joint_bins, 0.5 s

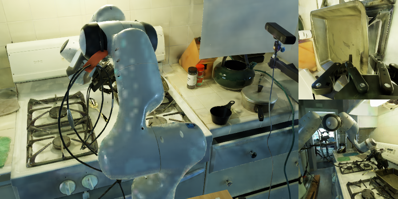R joints 1 46 9 -84 -56 113 36, 715 -57 45, 6 -66 -75, -4 75 -66, 46. Camera -505 152 769, 81 -23 -54, -27 -96 0

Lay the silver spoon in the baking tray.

128 128 128 128 128 128 128 127
